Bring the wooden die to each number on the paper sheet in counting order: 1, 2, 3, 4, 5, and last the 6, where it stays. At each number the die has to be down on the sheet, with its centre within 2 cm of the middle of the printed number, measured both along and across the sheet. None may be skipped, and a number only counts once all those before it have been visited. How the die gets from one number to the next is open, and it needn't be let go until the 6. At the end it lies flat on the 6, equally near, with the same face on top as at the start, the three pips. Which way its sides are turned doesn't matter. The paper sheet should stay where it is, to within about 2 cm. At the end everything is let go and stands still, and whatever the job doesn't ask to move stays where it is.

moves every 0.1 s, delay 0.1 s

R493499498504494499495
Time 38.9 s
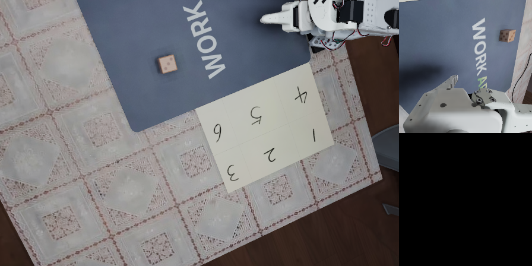C605 R564671281440580501579559514116

R485496496507487499495
R483496494509484499490
R482495493509483500493
R483496492510482499490
R483496492510482499493
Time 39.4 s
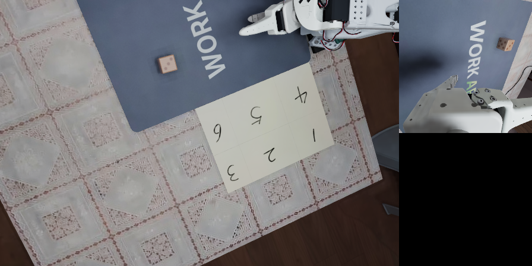C605 R557670280443582500576552538105

R482496492510482500490
R483497491509482500493
R484498490509482500491
R484498490509482500494
R484498491509482500491
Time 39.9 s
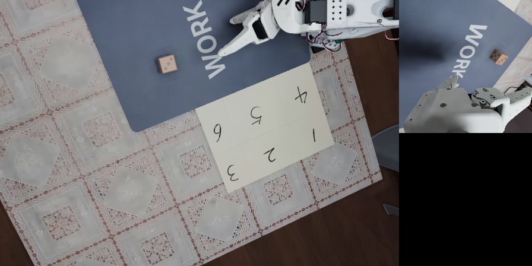C605 R548669277446584498562541567092

R484498490509482500493
R485499489509482501491
R486500490509481501494
R486500490509482500492
R485500489509482500494
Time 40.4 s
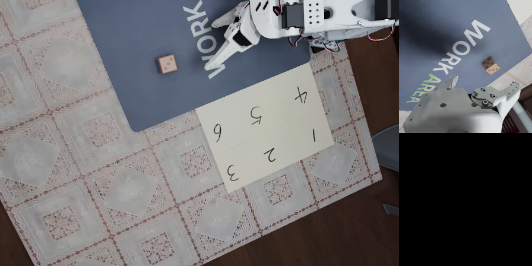C605 R540669274449586497539526588080

R486501488509481501492
R487501488508482501494
R487501488508482500492
R487501488509481500494
R493501491505488500500
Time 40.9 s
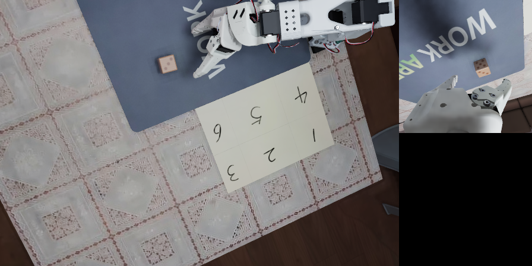C605 R533670271450587495510511599069

R494500491504490501494
R493501490505488500495
R494502490505488500500
R496500493503492501500
R496500492503492500495
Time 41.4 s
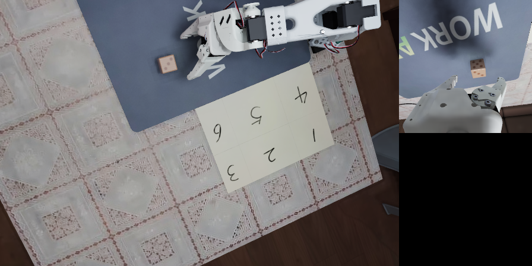C605 R529671268452587495494503600062

R496500491504491500495
R495500491504490501500
R495500492504491501500
R497500493502494500500
R500499494501497500500
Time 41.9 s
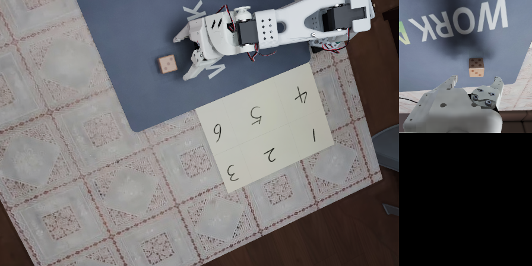C605 R526672267453588494483497598058

R501499494500497501500
R501499495
R501499495
R501499495
R501499496
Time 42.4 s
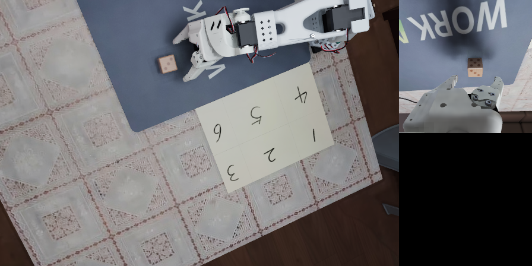C605 R527672266453588494481497598058

R500500498
hold
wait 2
R496508497
R492516494
R492519494
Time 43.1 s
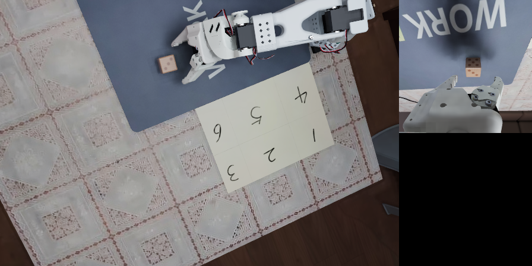C605 R526674265453588493479497598058

R491514496
R494511495500499500485
R496508492500498500485
R497503494499499501460
R499501499500500500460
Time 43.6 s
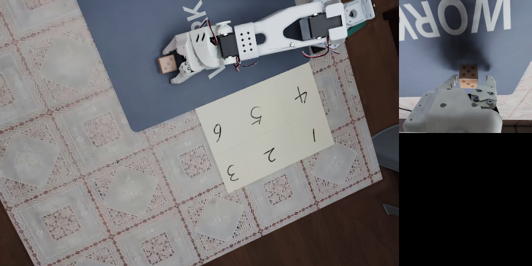C605 R523681262454589492476496597040

R499500500500501500466
R499499500499501500473
R499499500500501500473
R498499500499501501473
R499487500
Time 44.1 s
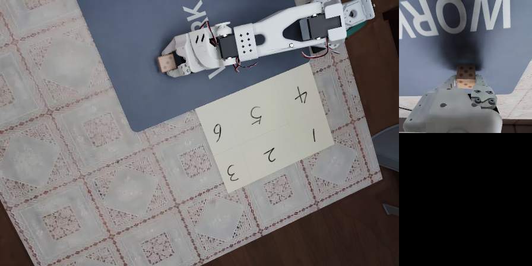C605 R523681262454588492476496597028

R500476500
R499482500
R498490500
R500498501
R500498500
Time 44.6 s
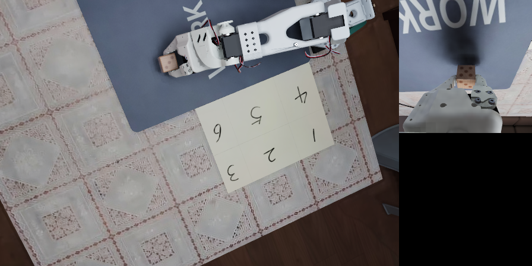C605 R523676262455589492476496597028

R499497500
R499497500
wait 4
R511500495500497499490
R522500490500494499490
R529502485500491499490
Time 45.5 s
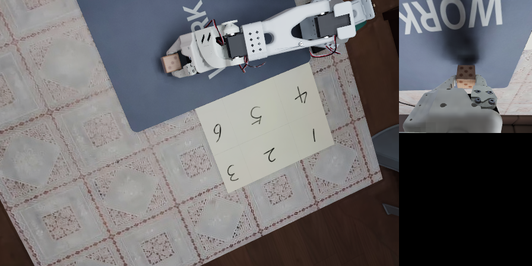C605 R526675261455589491474497597028

R530502485500491500490
R531502485500490500490
R531502486500489499490
R531502486500489499490
R530502486500488500490
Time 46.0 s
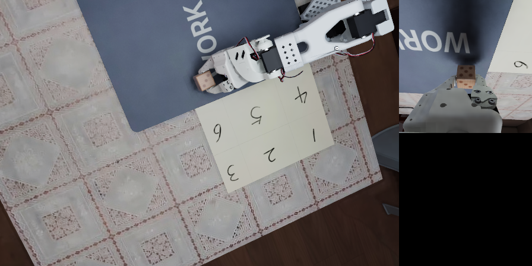C605 R541675253457589483458497591028

R530502486500487500490
R530502486500487499490
R530501486500486500490
R531501485500485500490
R531502486501484499490
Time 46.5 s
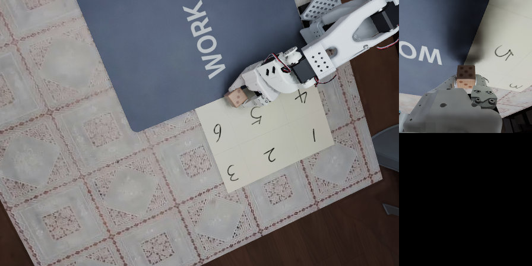C605 R557675245463589473437497578028

R530502487501483500490
R531501487500483500490
R531502487501483499490
R530502487501482499490
R530501487501482500490
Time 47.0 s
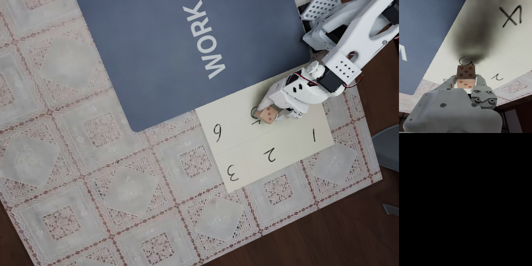C605 R572675237472588462416498555028

R531501487501481500490
R531502487501482500490
R530502487501482500490
R531501487501482500490
R530502487500483500490
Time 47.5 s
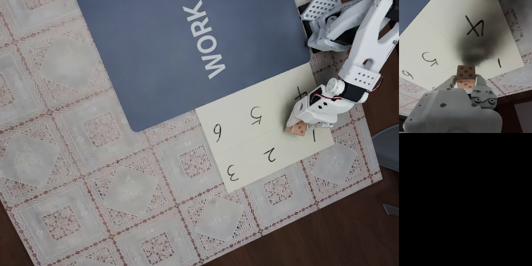C605 R588674230487588455403498524028

R530503486500484500490
R527506487500486500490
R524509488500487500490
R513514494501493500490
R504517498
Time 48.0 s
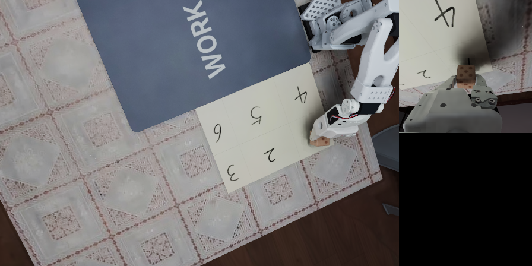C605 R602677223498588453400497498028

R500516502
R500514505
R500508504
R501505503
R501492503
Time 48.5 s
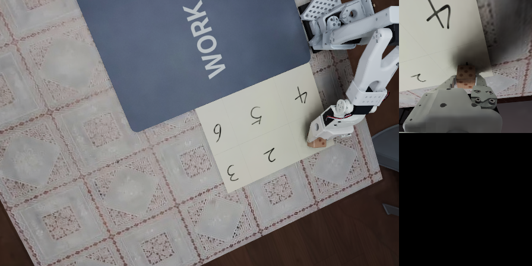C605 R602681222499587450400497498028

R501479503
R490482497501505500490
R479487488498510500490
R470496487500514500490
R467498485500515500490
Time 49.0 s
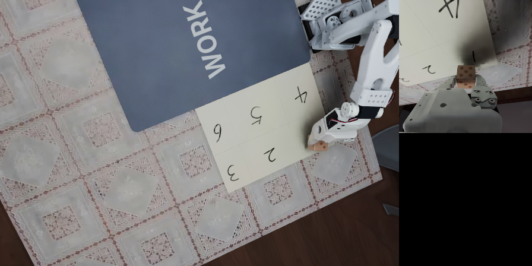C605 R597675221495588452400497505028

R477500491501510500490
R478502491500509500490
R470505488501512500490
R474504491501510500490
R481506493500507500490
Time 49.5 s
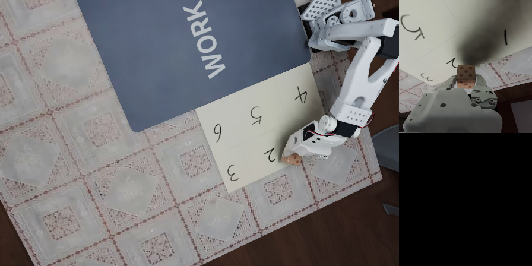C605 R584675215486588454403497524028

R481509493501507500490
R487514496501505500490
R494516498
R498517502
R499515505
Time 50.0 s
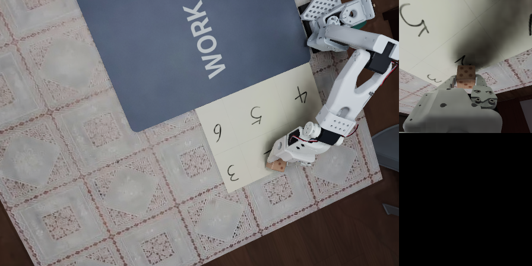C605 R579679212482587454405497530028

R499509504
R499505503
R498490502
R498476501
R498482500
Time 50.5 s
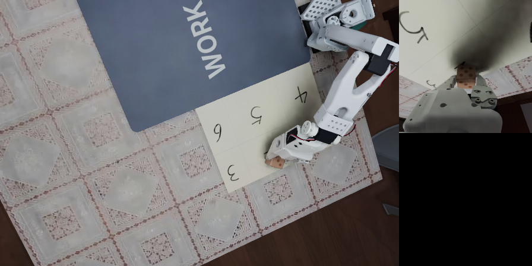C605 R579680214484589458405497530028

R496490496
R497498499
R498498499
R498499500
R498499500
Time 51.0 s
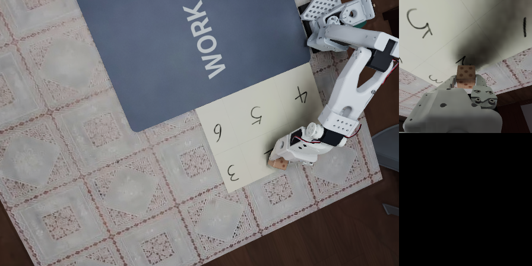C605 R579677213483589458405497530028

hold
hold
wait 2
R487498495500504500490
R474496490500508500490
R468499488500509500490
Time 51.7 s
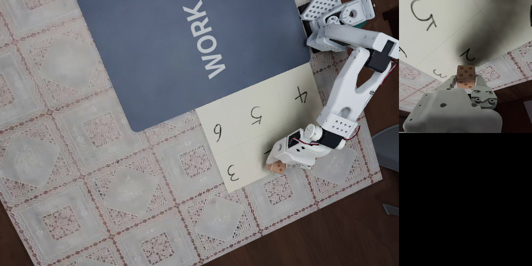C605 R575674211480588456406497535028

R468503487500509500490
R471502488500508500490
R475505490500506500490
R477508491500505500490
R488513495500503500490
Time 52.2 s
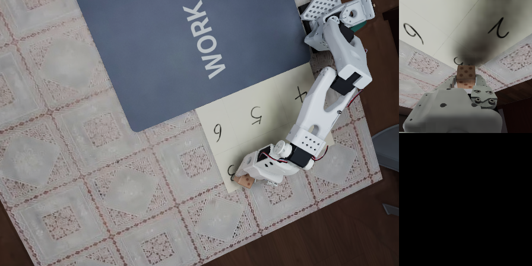C605 R559676206474588460412496548028

R497516498
R502516501
R503513503
R502508502
R502505501
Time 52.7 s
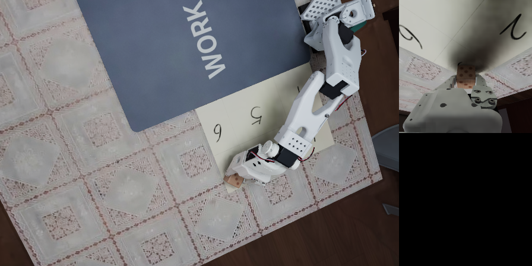C605 R557681205473587459413496549028

R503492501
R503480502
R511482511501499499490
R518486518499498500490
R525497525501497499490
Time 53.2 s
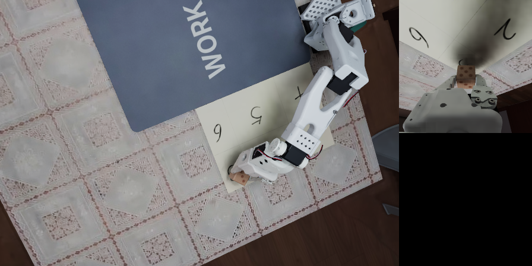C605 R559676209474588461413496549028

R527502527501496499490
R526501523501495499490
R526502522501494499490
R527501524500494500490
R526502523500494500490
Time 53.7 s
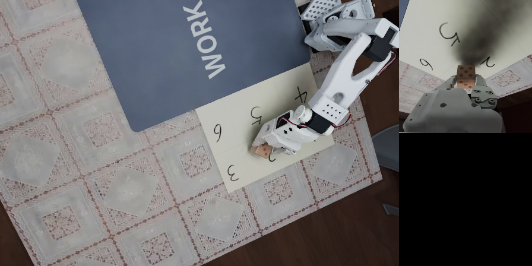C605 R570675222477589461411497546028

R525502523500494500490
R526502525501493500490
R525502523501492500490
R525503523501491500490
R526504526501490500490
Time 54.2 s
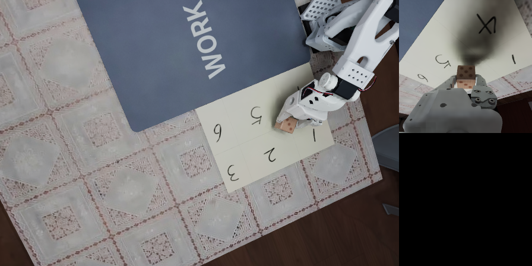C605 R582674233481588457407498537028

R524505524501490500490
R521507520501489500490
R520510519501489500490
R513515511501492500490
R505519503501496500490
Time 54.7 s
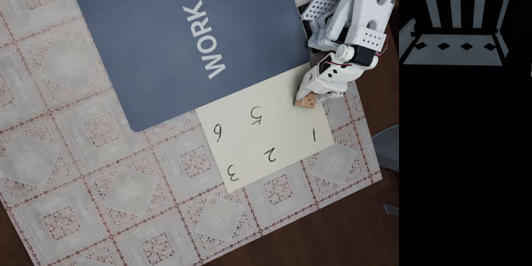C605 R593677244488588454403498523028

R502516503
R503514506
R503508504
R502505503
R502492503
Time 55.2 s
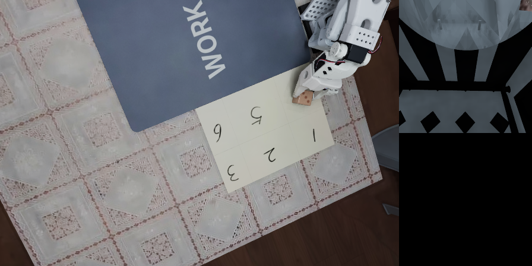C605 R593681245488588453402498522028

R503480503
R492482496500505500490
R481488489498511501490
R473496489501515500490
R470497486500516500490
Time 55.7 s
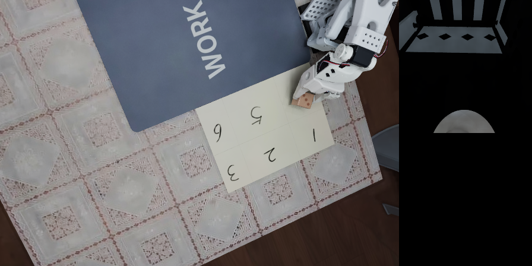C605 R589675243483588456405498532028

R468500486500515500490
R468502486500513500490
R475503488500510500490
R479505490500507500490
R479507491500506500490
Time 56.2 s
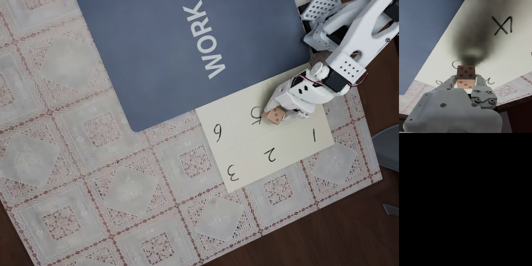C605 R573676237474589462415497553028

R488513495500504500490
R497517498
R502516502
R504514505
R503508503
